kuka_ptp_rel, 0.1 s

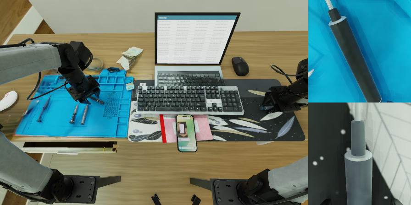R joints -30 113 75 -51 0 55, 310 -476 13, 1 -1 -100, -100 -9 -1, 38. L joints -5 109 74 -58 0 -50, 329 269 35, -5 0 -100, 70 -72 -3, 39. Camera 56 -5 551, 45 2 -89, 2 -100 -1

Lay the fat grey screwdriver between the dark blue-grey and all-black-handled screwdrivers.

R: GRIP(38.3)
L: PTP_REL {A1 -0.06, A2 0.41, A3 -0.25, A4 0.60, A5 -0.10, A6 -1.29}
L: GRIP(40.0)
